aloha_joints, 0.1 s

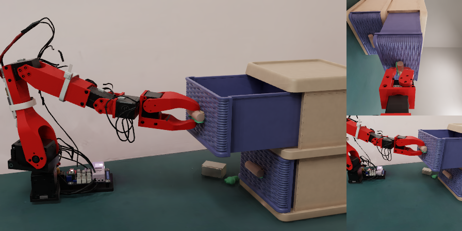R joints -72 -14 36 -19 -91, 178 -57 132, 95 -31 -9, 8 -4 100, 13. Camera 69 -628 287, 15 95 -27, 99 -16 0
[-1.256, -0.247, 0.628, -0.328, -1.585, 0.17]

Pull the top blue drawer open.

[-1.225, -0.306, 0.670, -0.307, -1.585, 0.00]
